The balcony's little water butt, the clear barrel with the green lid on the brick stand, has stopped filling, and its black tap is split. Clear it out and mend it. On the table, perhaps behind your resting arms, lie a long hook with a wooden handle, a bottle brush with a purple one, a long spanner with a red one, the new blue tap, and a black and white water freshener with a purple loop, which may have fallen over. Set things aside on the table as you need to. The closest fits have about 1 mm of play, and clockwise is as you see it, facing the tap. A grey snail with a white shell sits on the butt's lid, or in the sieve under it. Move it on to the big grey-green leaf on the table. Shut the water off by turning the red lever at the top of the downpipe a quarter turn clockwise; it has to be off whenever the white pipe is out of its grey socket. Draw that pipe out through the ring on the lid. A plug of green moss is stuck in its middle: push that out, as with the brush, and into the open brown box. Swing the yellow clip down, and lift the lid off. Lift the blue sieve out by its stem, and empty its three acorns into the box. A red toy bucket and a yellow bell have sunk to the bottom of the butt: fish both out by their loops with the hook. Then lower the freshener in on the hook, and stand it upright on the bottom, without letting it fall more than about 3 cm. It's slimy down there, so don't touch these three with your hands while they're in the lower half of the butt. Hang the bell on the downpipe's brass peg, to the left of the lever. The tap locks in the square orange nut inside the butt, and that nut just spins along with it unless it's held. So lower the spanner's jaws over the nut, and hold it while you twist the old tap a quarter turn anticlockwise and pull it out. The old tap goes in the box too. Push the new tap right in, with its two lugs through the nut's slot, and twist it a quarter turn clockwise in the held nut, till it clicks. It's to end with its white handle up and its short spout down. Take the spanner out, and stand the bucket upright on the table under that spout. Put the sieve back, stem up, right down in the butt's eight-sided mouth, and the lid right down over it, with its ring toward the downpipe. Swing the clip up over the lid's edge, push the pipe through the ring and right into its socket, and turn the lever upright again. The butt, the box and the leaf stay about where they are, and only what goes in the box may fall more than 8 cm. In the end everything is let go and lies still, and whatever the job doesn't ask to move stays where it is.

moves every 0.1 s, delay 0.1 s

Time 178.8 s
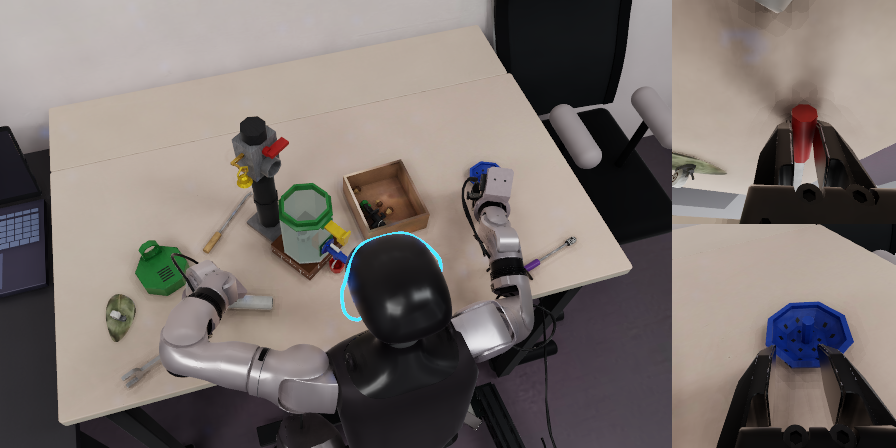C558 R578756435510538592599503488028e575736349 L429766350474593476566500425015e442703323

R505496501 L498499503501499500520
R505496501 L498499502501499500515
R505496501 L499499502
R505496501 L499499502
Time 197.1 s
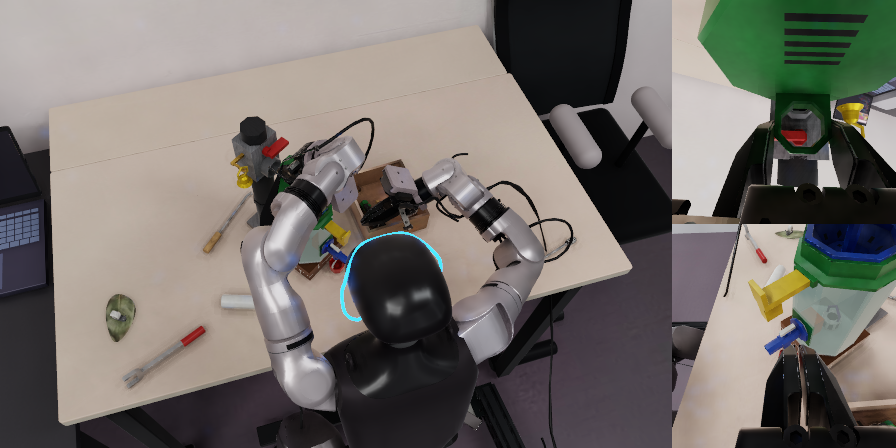C558 R509730392416547474471500596000e575713367 L476703404446571545436501423038e476671345

hold
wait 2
L499503501
L499506501500499500490
L499510501501498500490
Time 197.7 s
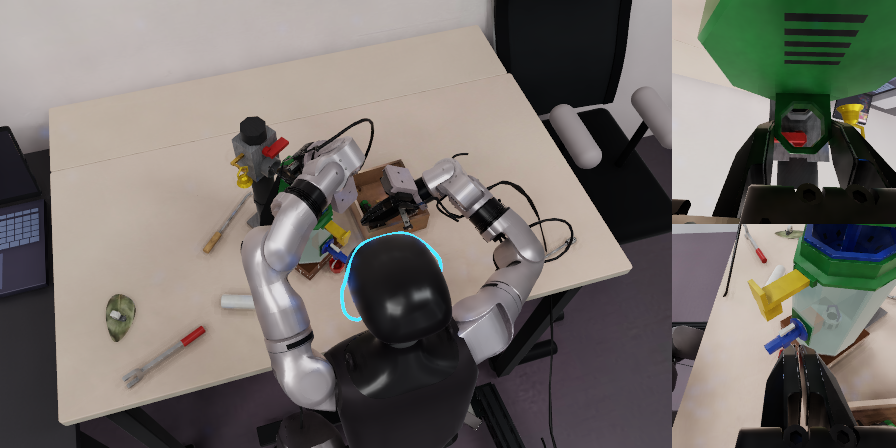C558 R509730392415547475471500596000e575713367 L476704404446571545437500423038e476671345

L500514501
L500514501e504497499
L500513500e506496498
L499512499
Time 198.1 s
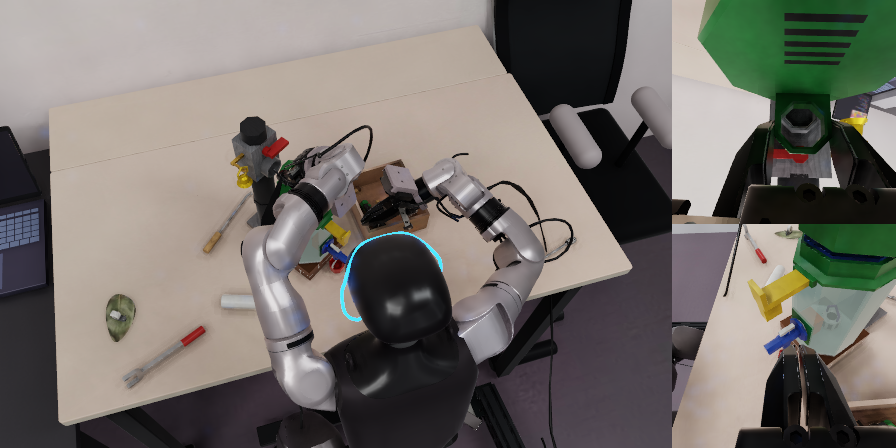C558 R509730392415547475471500596000e575713367 L475708405444569545437500422038e476672346

L499513499
L501511499
L501512499
L500509500
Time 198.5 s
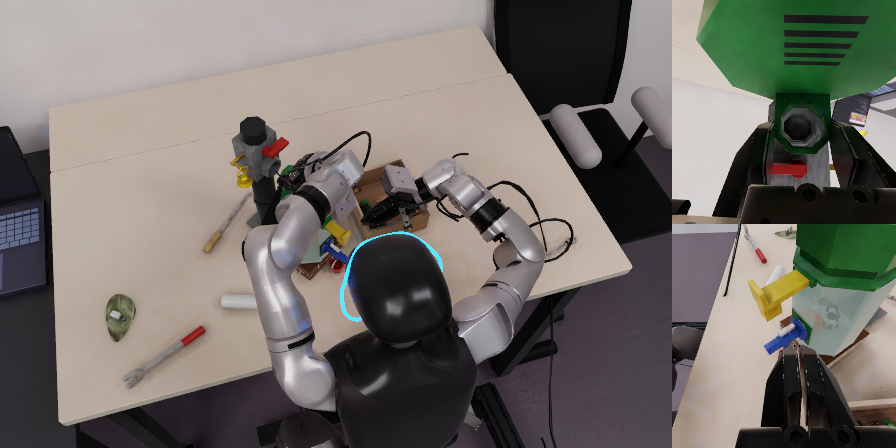C558 R509730392415547475471500596000e575713367 L475711405444570545437500422038e477671345

L501503499
L501503499e504498499
L501503499
L500503500
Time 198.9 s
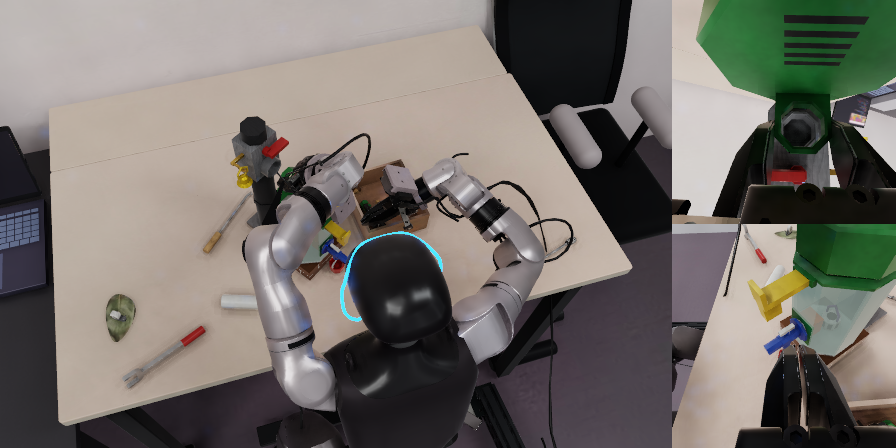C558 R509730392415547475471500596000e575713367 L475712405444569545438500422038e477671346

L501503500
L501503500
L501503499
L501503499
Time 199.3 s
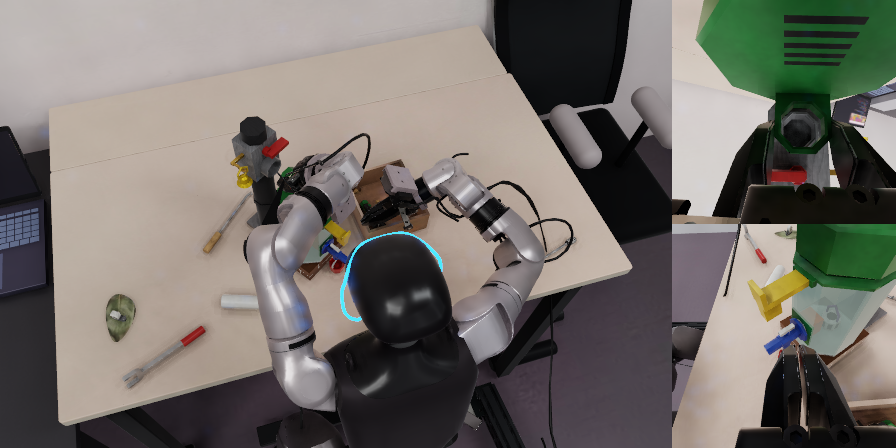C558 R509730392415547475471500596000e575713367 L475712405444569545438500422038e478671345

L501503498
L501503498
L501503498
L501503498
L501503499
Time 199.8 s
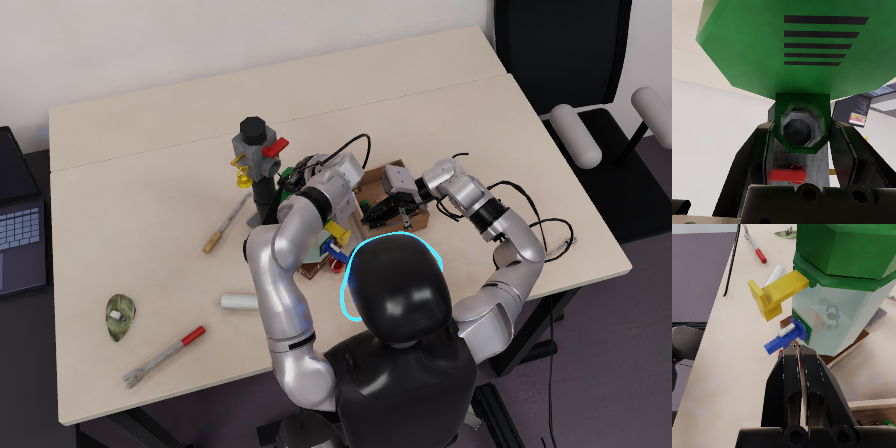C558 R509730392415547475471500596000e575713367 L475712405444569545438501422038e478671345

L501503499499499498520
L501503499499499498520
L501503499499499498516
L501502499
L501502499
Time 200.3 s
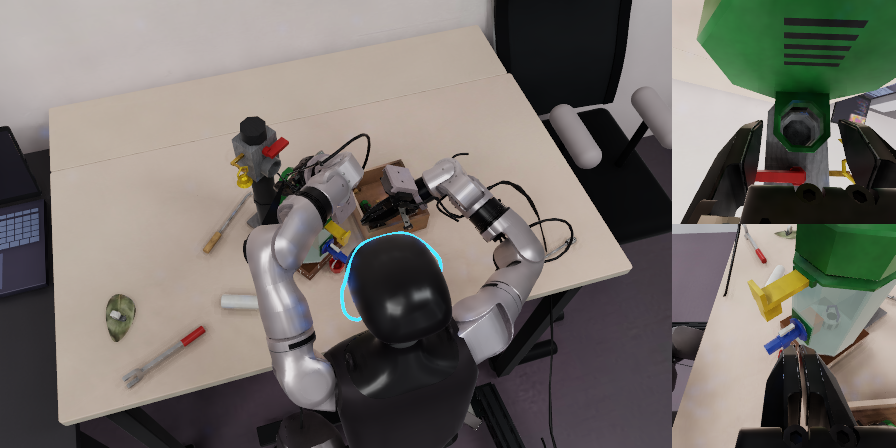C558 R509730392415547475471500596000e575713367 L475712405444570545438501422056e478671345

L501502499
L501502499
L504497496
L507491494
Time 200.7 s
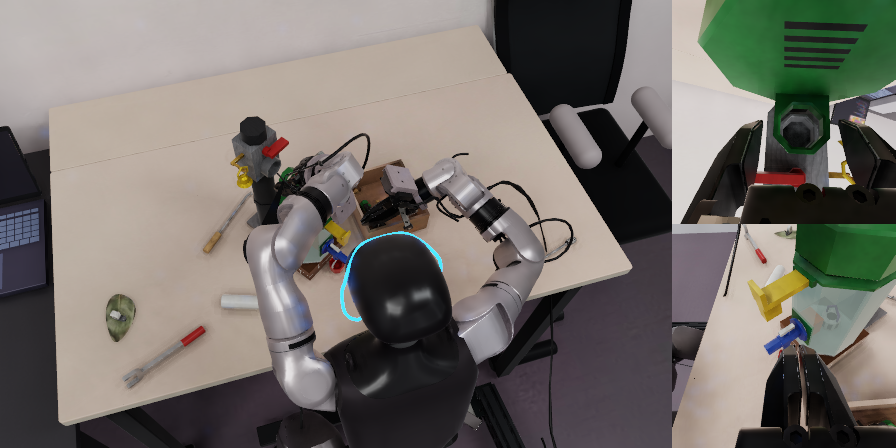C558 R509730392415547475471500596000e575713367 L475713405445570545438501421056e478671345

L513481490
L516475487
R498507497499499499500 L513484479499497492489e503483483
R495513494499498498500 L507497472498492484489e493484480
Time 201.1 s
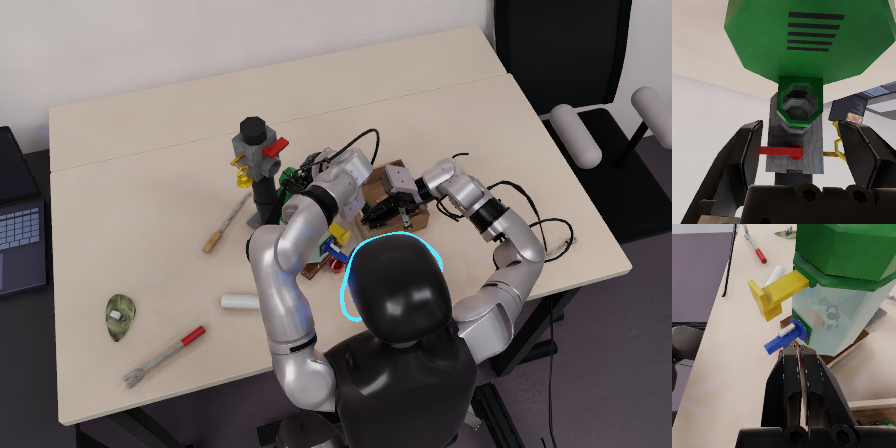C558 R509730392415547475471500596000e574713367 L479706401445571545439503421054e479668342

R490521488500496496500 L492511463499481475494
R485526483501494495500 L483520458500473470500
R486520483501494496500 L475527456500468473500
R490513486501495498500 L472531457499466477500
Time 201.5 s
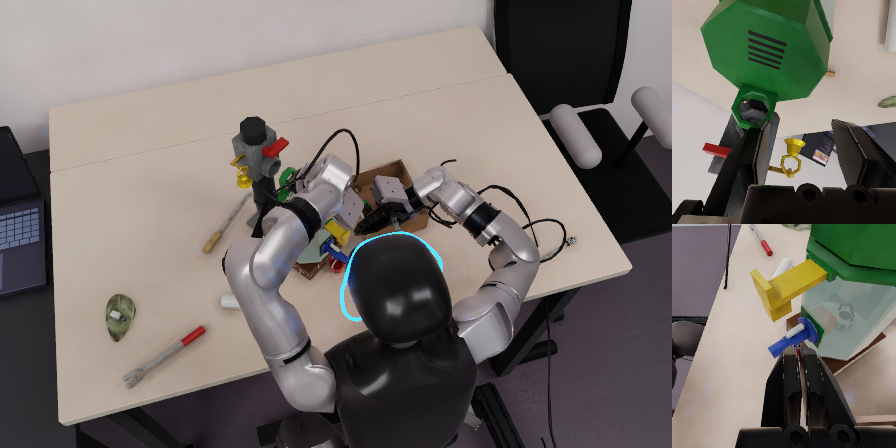C558 R505735389418549471467500594000e573715367 L476708389460585534463519409046e472664335

R495508492500497499500 L474544462495472484500
R498505495 L479555466493478489500
R499504497 L487564470489488494500
R500503498 L491564473487494496500
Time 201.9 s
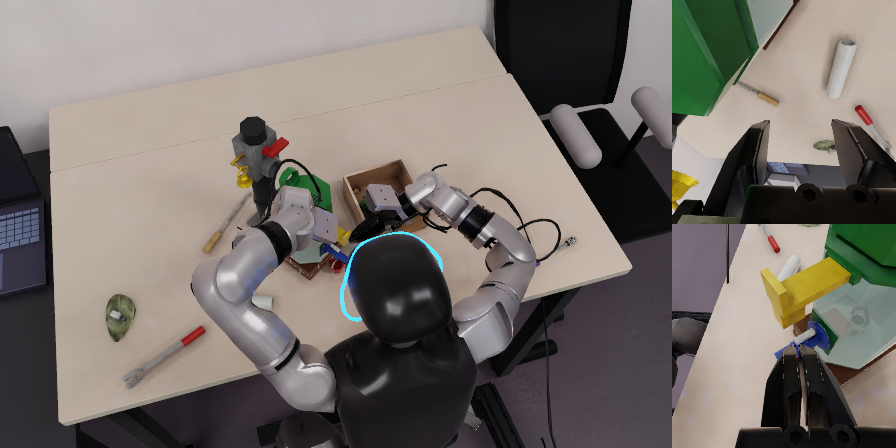C558 R503737386419550469464500593000e572716368 L467724376470594518498518402046e462667332

R500504498 L496558478488500497500
R500503498 L499551482490502498500
R500503498 L502541486493504499500
R500504498 L502533489495504499500
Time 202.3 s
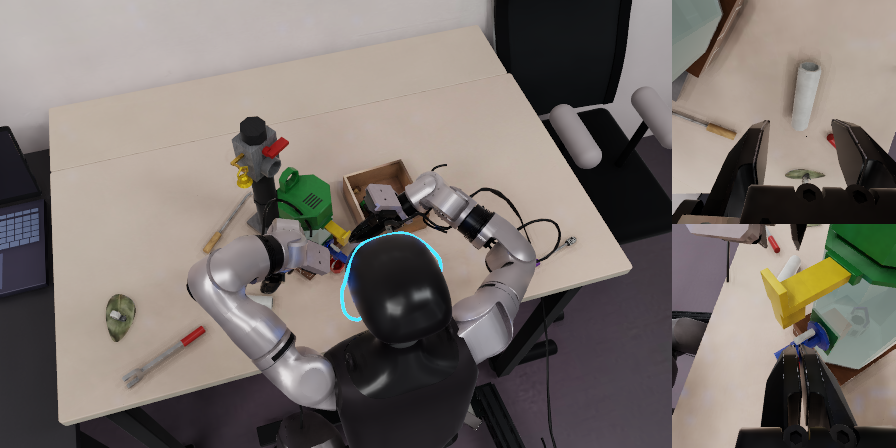C558 R503737386419550469464500593000e572716368 L466745368473596503501504400046e458675337

R500504498 L502522492497503499500
R500504498 L502515494498502499500
R500503498 L502507497
R500503498 L502504497
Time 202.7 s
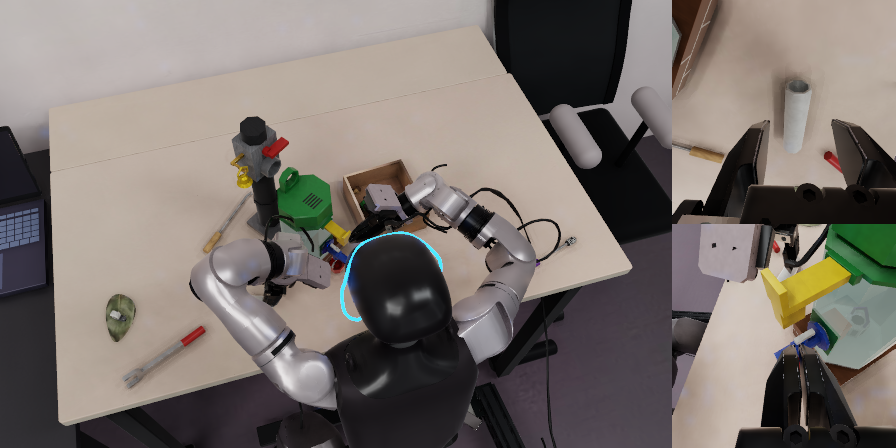C558 R503737386419550469464500593000e572716368 L466753366474597501499501400046e458680340

R500503498 L502502497
R500503498 L502502497
R500502498 L502501497
R500502499 L502501497
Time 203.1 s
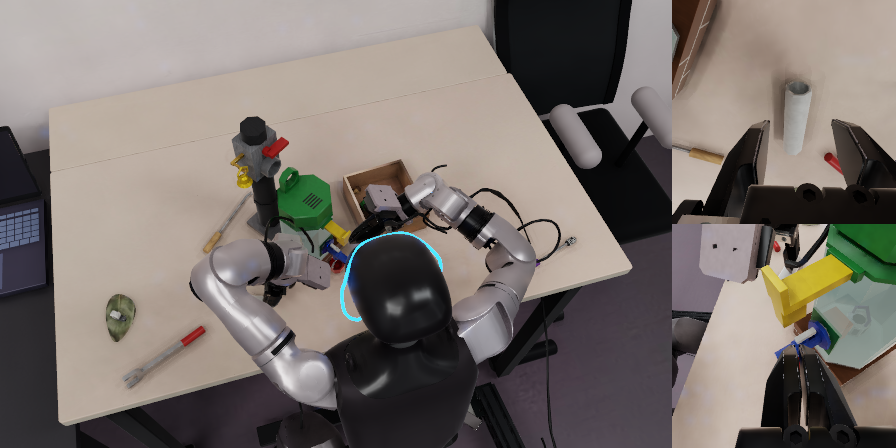C558 R503737386419550469464500593000e572716368 L466753366474597501499501400046e458680340

R500502499 L502501497
R500502499 L502501497
R500502499 L502501497
R499502499 L502501498
R499502499
R500501499
hold
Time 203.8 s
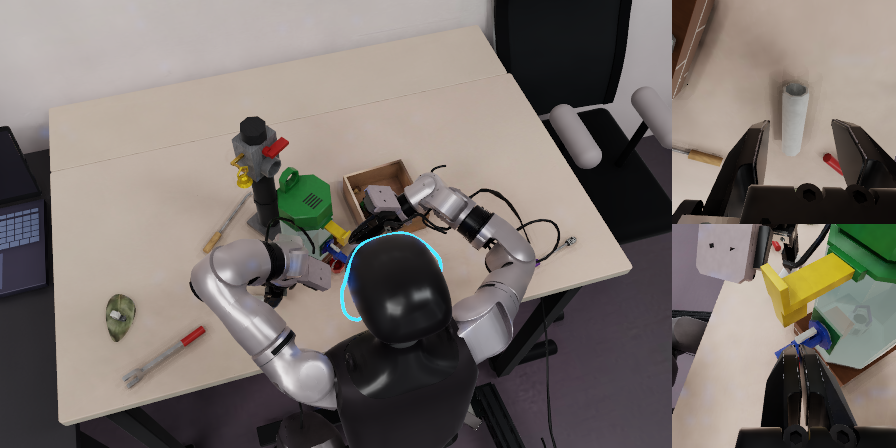C558 R503738386420551469464500593000e572716368 L466753366474597500499500400046e458680340

hold
R501498500504498499540 L499506500
R502495501507497499540 L498511502500501500500
R504488505518492498540 L497517504501502500500
R506481507526489497525 L495519506
R506475511536486496511 L494518506502502501500
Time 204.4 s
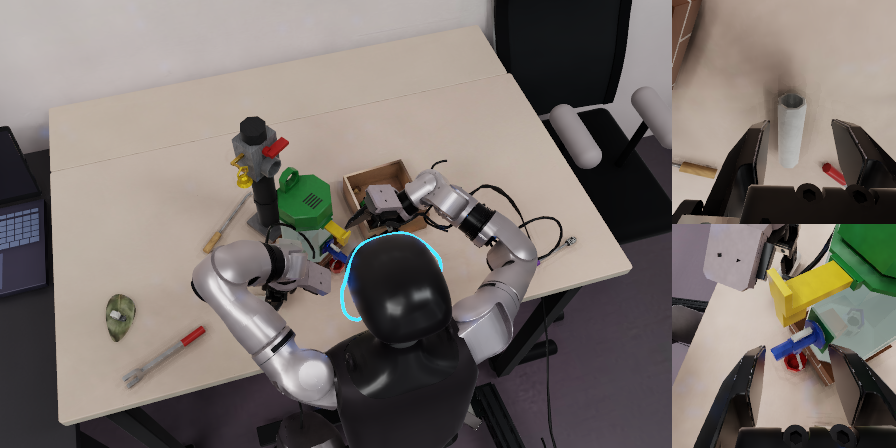C558 R504735387422556472459489591048e572714368 L466758365475597498498498400046e457683342

R505473512540484495500 L494515505
R502471513543484494500 L495511504
R501471514543484494500 L495508504
R497473513543484494500 L497504504
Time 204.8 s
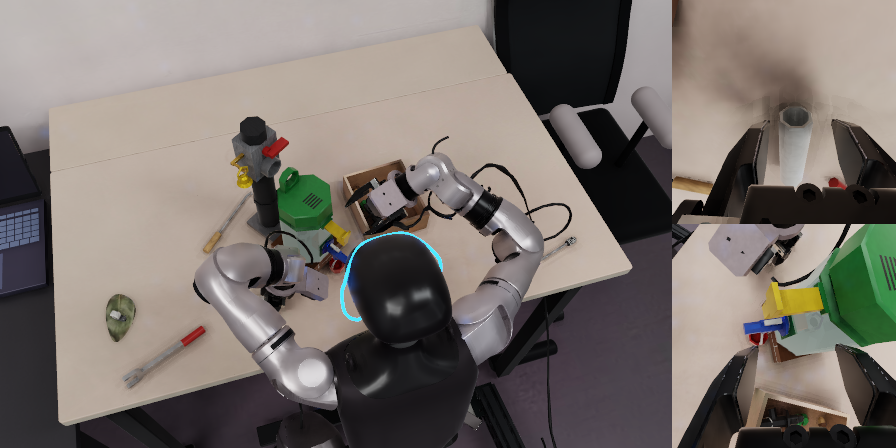C558 R505725392429570488442453567055e573707369 L465764365475597499497498400046e457687344

R495475513543484493500 L498502503
R490478511543483492500 L498500503501501501460
R487480511543483492500 L498500502501501501460
R483483509542482491500 L498499502501501501469
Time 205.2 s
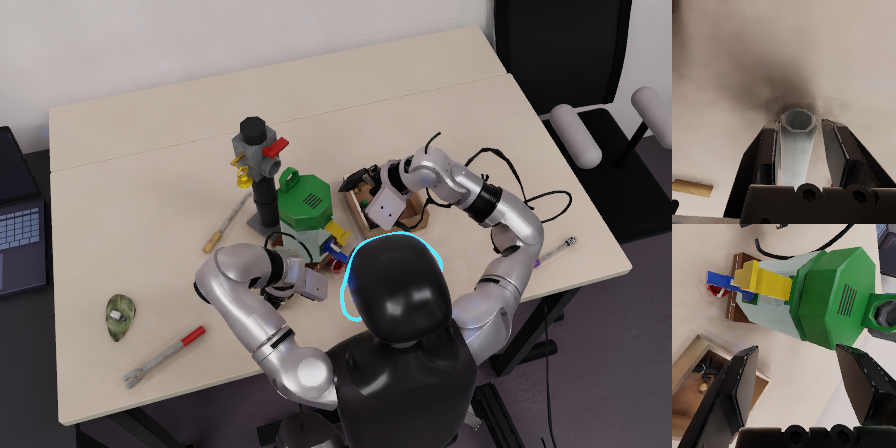C558 R503716396435575513429434522055e571701371 L464764366475597500497499400028e457688344

R480484508541482491500 L498499502501501501476
R478485507541481490500 L498499502501501501476
R478486507541482489500 L498499502501501501476
R477488506540482488500 L498493502
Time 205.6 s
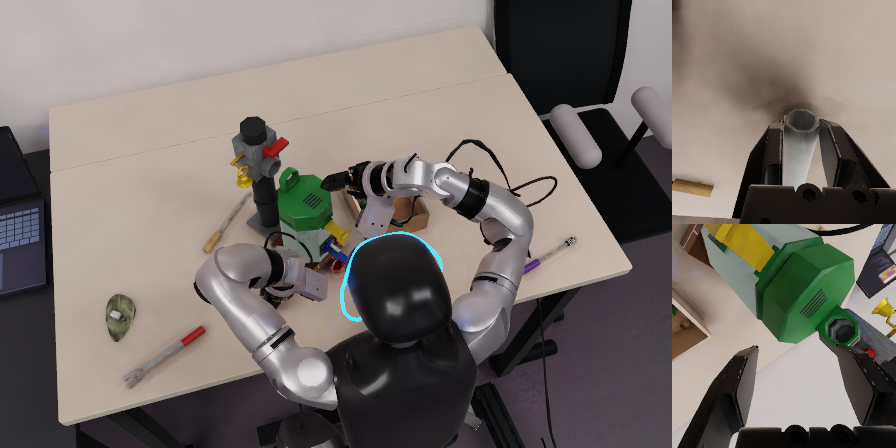C558 R495710398436569534423443472055e566697373 L464764366475597500497499400025e457687344

R477489506539482488500 L499487502
R478491505535483489500 L499479501
R480493505531485489500 L499474500
R484494505525489491500 L499479499
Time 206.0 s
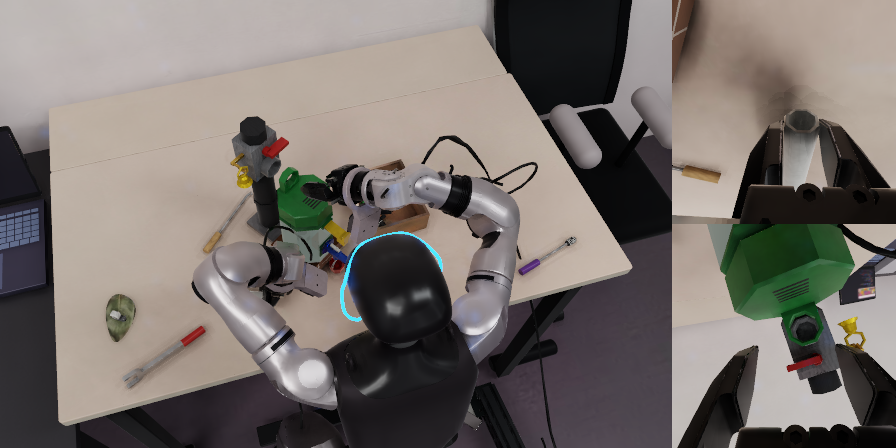C558 R487706398434558548429474434055e560694375 L464759367474597501496500400025e457684342

R487495505520492493500 L500486499
R492496504514495495500 L500494499
R494497504510497497500 L500497500
R497497503505499499500
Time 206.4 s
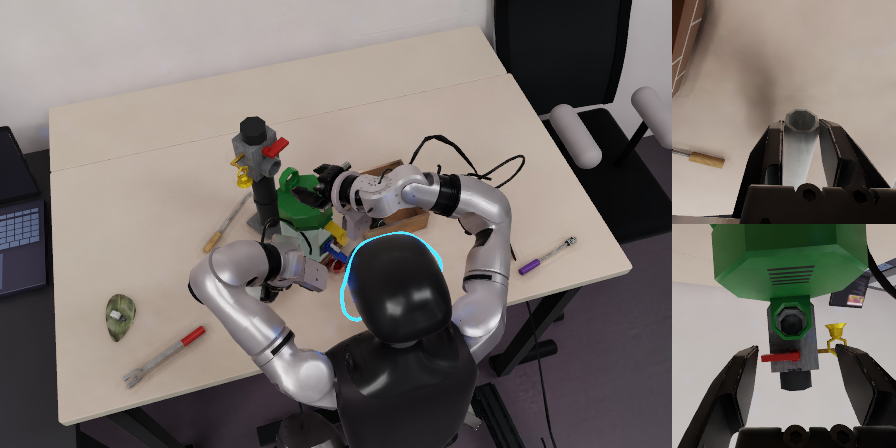C558 R482705398433552553436496424055e557693375 L464755366474597501496500400025e457681340

R498497502
R499497502 L499499501
R499497502 L499499501
R499497502 L499499501
R499497502
R499497502 L499499501
R500497502
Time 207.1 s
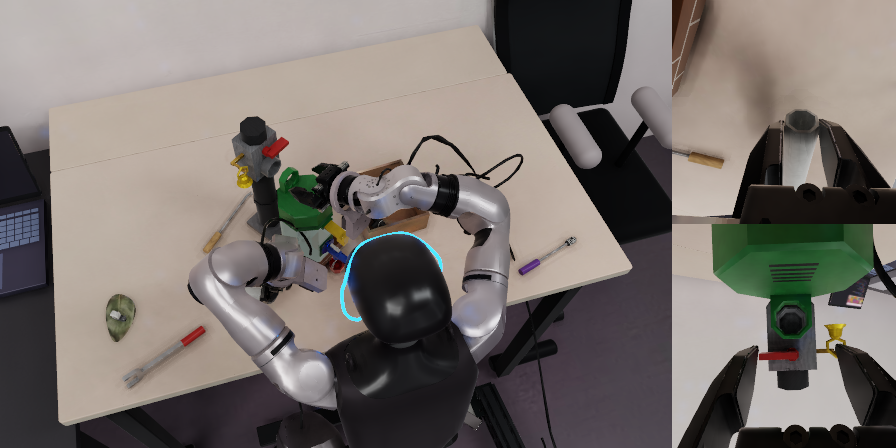C558 R482705399433551554436498423055e556692375 L464755366474597501496500400025e457681340

R500498501
hold
hold
R497503504
R493507506
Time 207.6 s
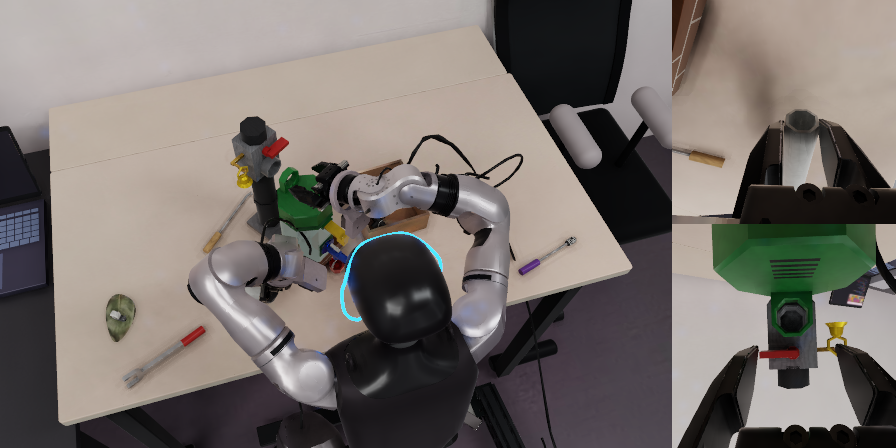C558 R481705399433551554436499423055e555692375 L464754366474597501496500400025e457681340

R489513511500501499500
R488517514
R489516514
R491512513
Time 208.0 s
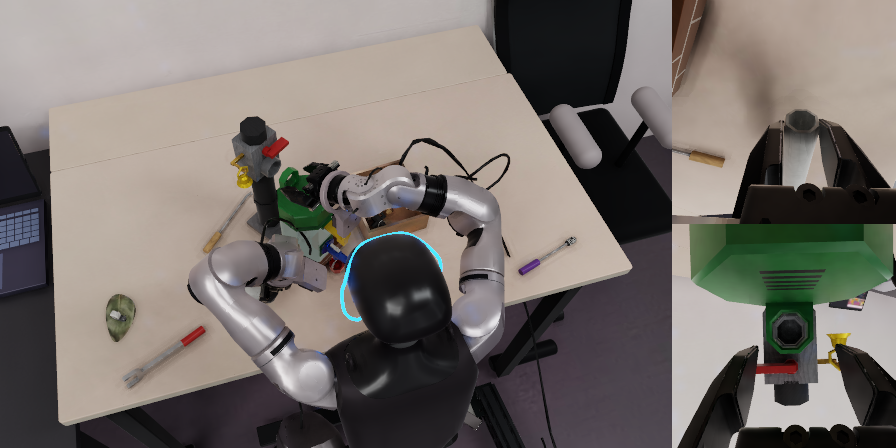C558 R477709402434551554436499423055e552694376 L464754366474597501496500400025e457681340

R493508510
R494507508
R496504505
R498502503
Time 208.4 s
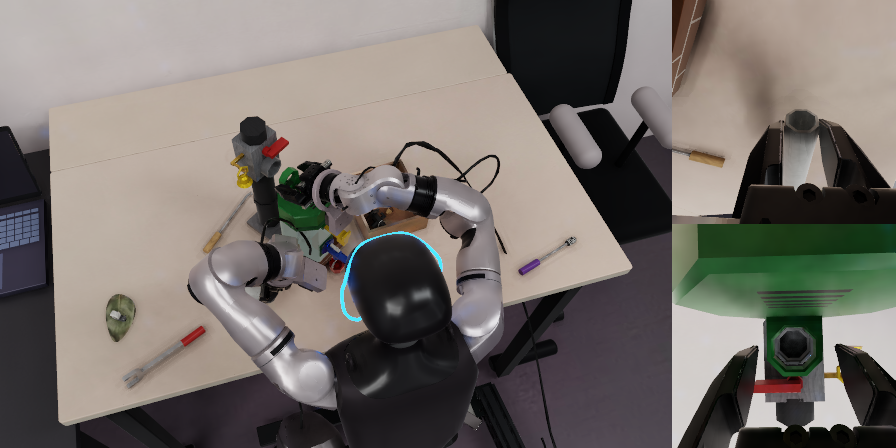C558 R474712405434552555436499423055e549695376 L464754366474597501496500400025e457681340

R500501502499500500460
R500500500499500500460
R500500500499500500460
R500500499500500500462
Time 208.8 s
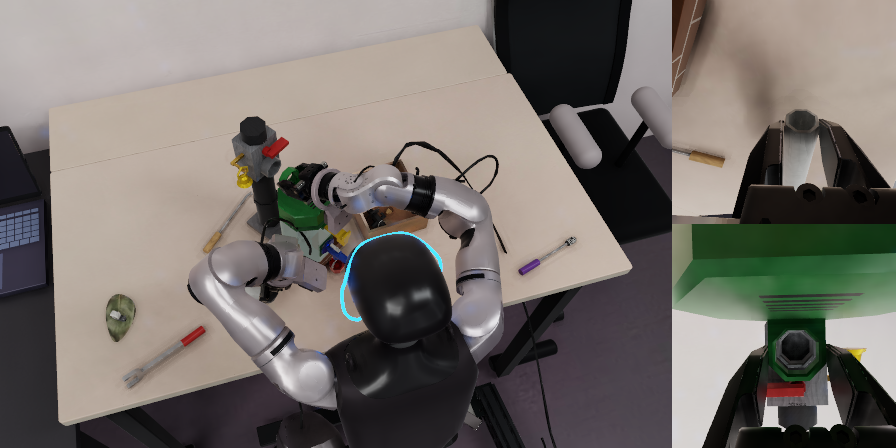C558 R474712406434552555436499423038e549695376 L464754366474597501496500400025e457681340

R500500499500500500462
R500500499500500500462
R500498498501500501490
R500497498503499502490
R501497497503499503490
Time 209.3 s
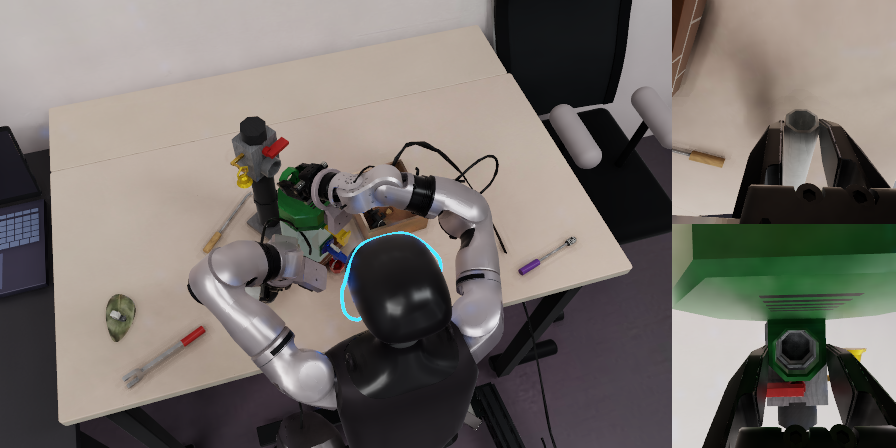C558 R474712405434552555436499423038e549695376 L464754366474597501496500400025e457681340

R503496498503500502490
R502496498
R501497499
R501500499
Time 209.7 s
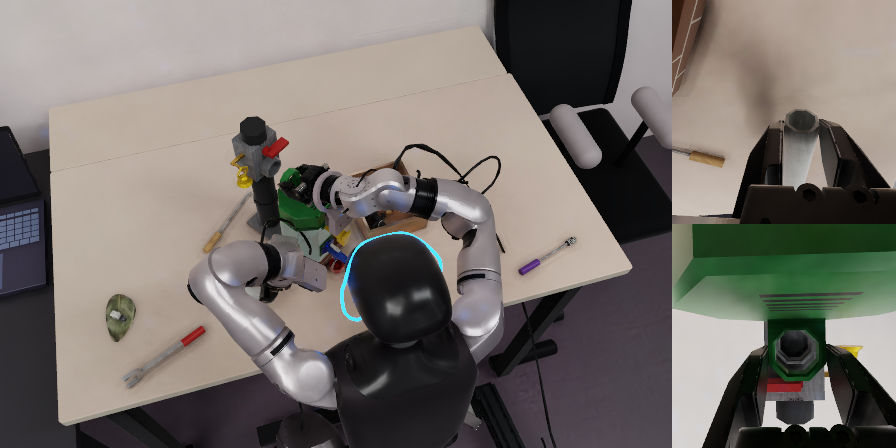C558 R475712405433549556436500423038e550696376 L464754366474597501496500400025e457681340

R500501499
R500502500
R500503500
R500503500
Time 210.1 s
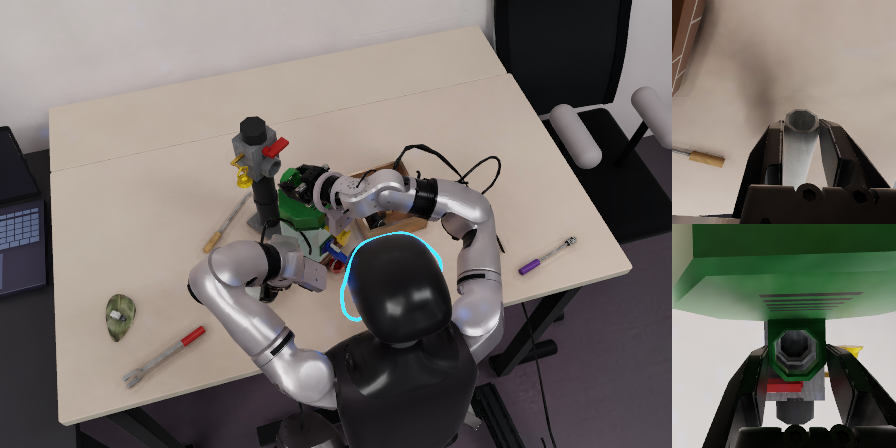C558 R475712405433549556436501423038e550696376 L464754366474597501496500400025e457681340

hold
hold
hold
hold
hold
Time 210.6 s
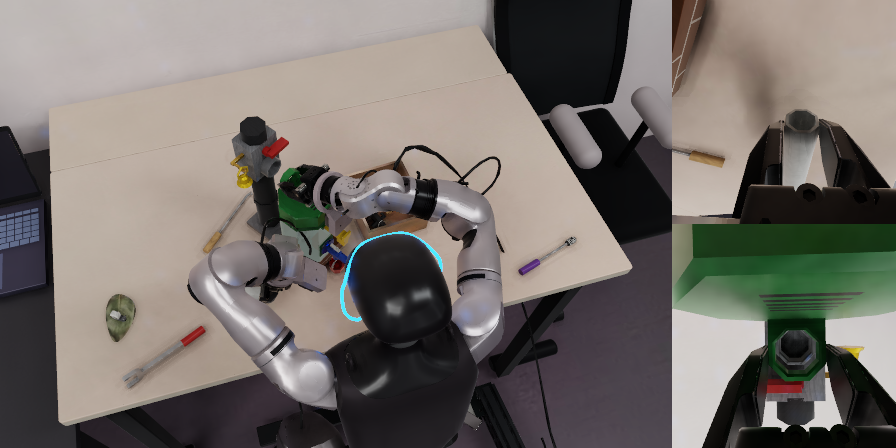C558 R475712405433548557436501423038e550697376 L464754366474597501496500400025e457681340

R501502499
R501502499
R500502499
hold
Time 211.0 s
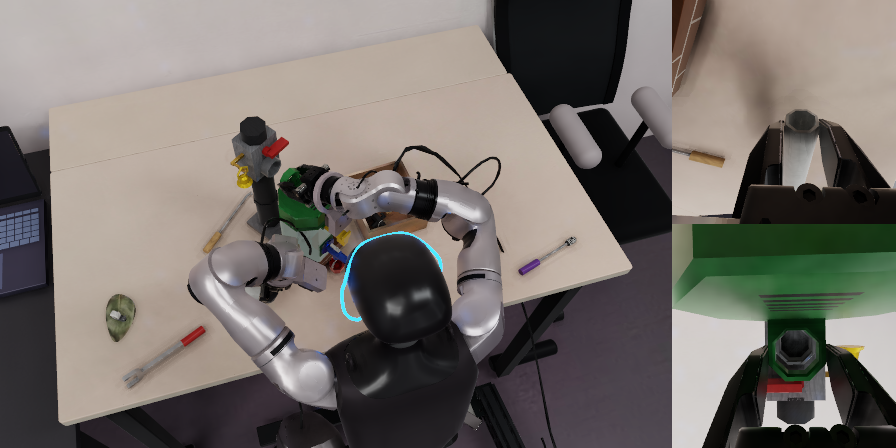C558 R475712405433548557436500424038e550697376 L464754366474597501496500400025e457681340

R500502499
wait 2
R500502499
hold
R500502499
hold
R500501500499499500518
R500501500499500500518
R500500500500500500515
R499496501
R499495501
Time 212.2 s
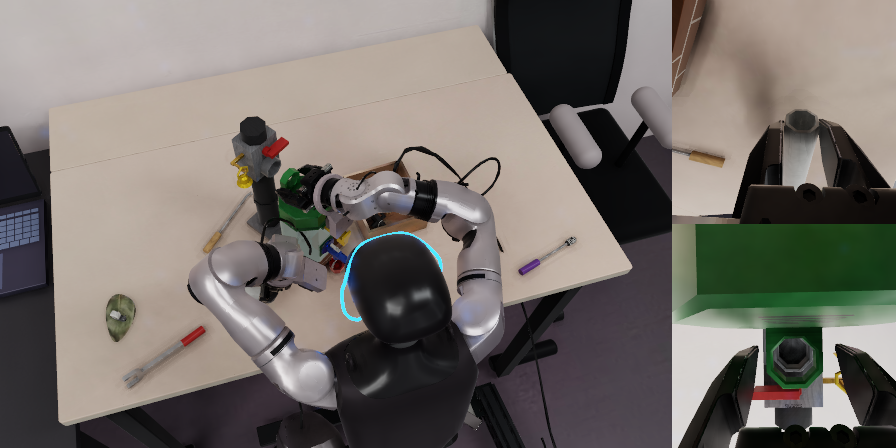C558 R475713404433550555436501423055e550697376 L464754366474597501496500400025e457681340

R500495501
R500495501
R504491498
R507486495
R513478489
R517472485
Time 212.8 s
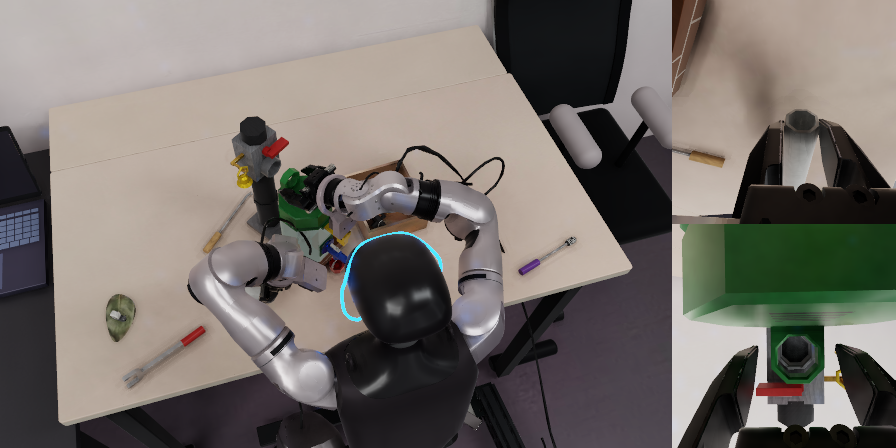C558 R477713404434550556436501423055e553697376 L464754366474597501496500400025e457681340

R525480486491500505460
R530491488481499507460
R536504487469500510460
R538510483462499512478
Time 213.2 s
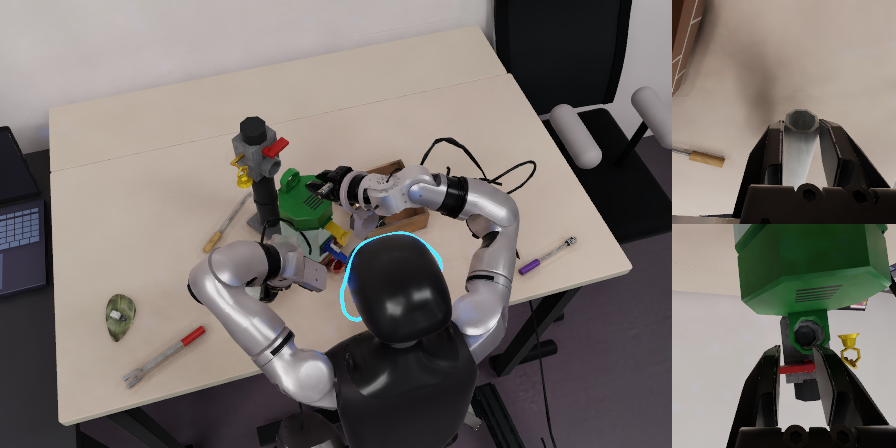C558 R488709400433556549435488425013e562695374 L464754366474597501496500400025e457681340

R530518480458500515495
R521523478458500517500
R513528481458503517500
R511530484460506516500
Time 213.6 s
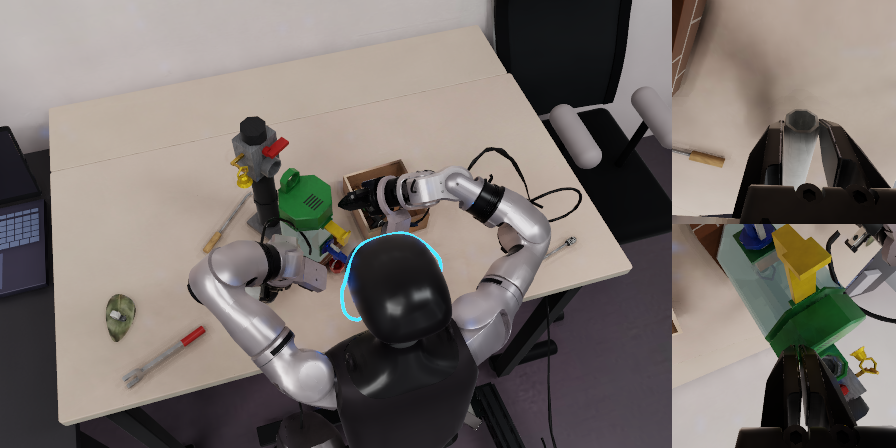C558 R499720394425564519438444445000e574700369 L464754366474597501496500400025e457681340

R508528486464507515500
R508527489468508513500
R504520490476507510500
R502517491482505507500
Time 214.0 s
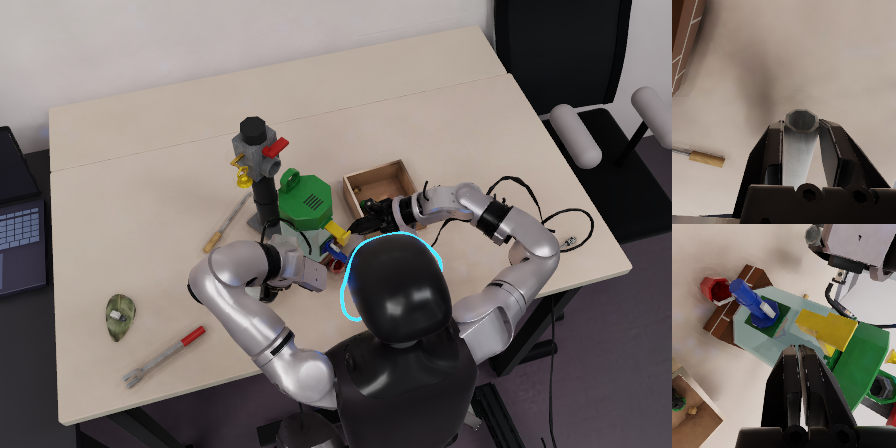C558 R503733388417556498446418480000e579707365 L464754366474597501496500400025e457681340

R499510492489503505500
R498506494493502503500
R499501498497501502500
R499499499
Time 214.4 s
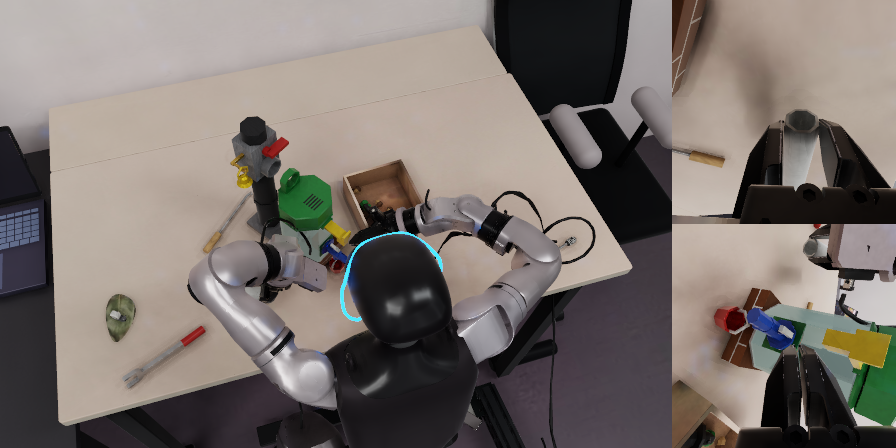C558 R504738385415552493448415494000e580710364 L464754366474597501496500400025e457681340

R499498501
R499498502
R500498502
R500498502
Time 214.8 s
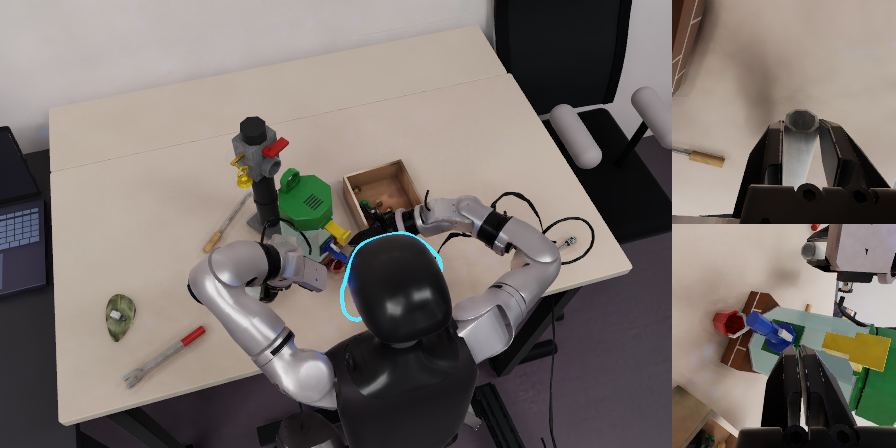C558 R503738385414551492449414494000e580711364 L464754366474597501496500400025e457681340

R500498502
R500498502
R500498502
R500498502
R500498502
R500498502
R500498502
R500498502
R500498502
R500498502
R500498502
R500498502
R500498502
R500498501
R500498501
R500498501
R500498501
R500498501
R500498501
R494501500
R489504500
R485504499
R485502499
R495493496
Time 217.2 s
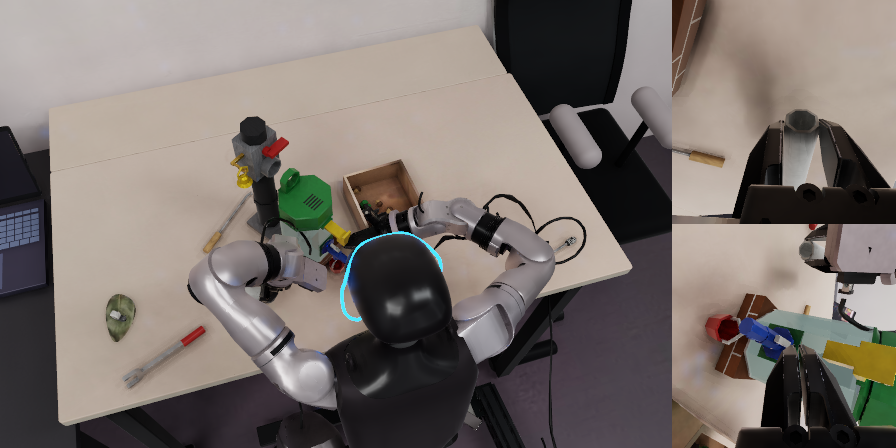C558 R500739384414550492450414495000e578712365 L464754366474597501496500400025e457681340

R504486493
R506477492
R504474493
R501472495
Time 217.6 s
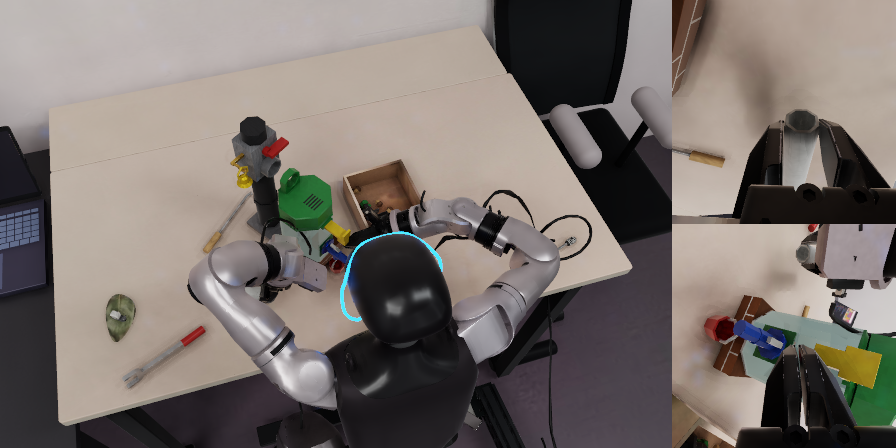C558 R501736383415552493448415495000e579710364 L464754366474597501496500400025e457681340

R498470497
R495470500
R494472502
R493474505
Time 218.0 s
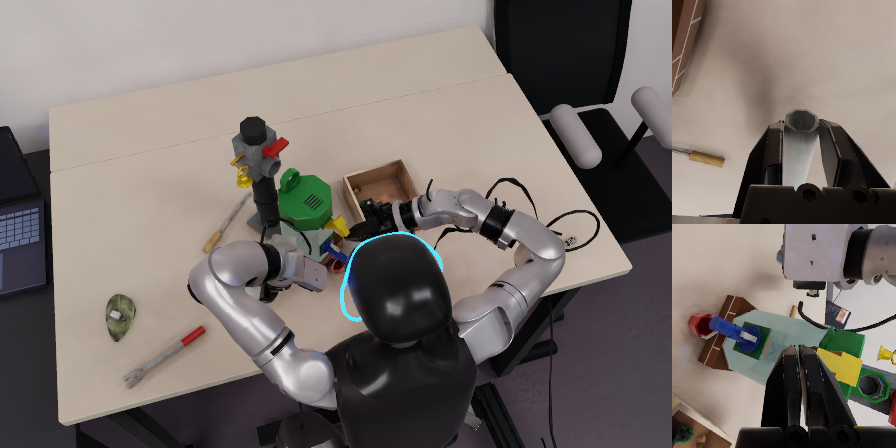C558 R501726382415552492449414494000e580706365 L464754366474597501496500400025e457681340

R491476508
R492479509
R495482510
R510485505 L504494501502498499490
